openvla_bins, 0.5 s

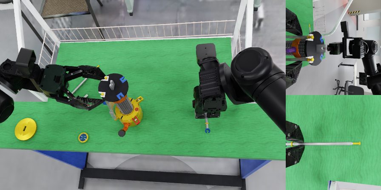R 191 64 829, 16 38 91, 99 -7 -14, 6. L -95 -11 747, 98 17 4, -15 92 -37, 57. Camera 874, -16 -39 -91

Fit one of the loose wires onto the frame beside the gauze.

100 114 128 177 88 136 0 128 128 128 128 128 128 44
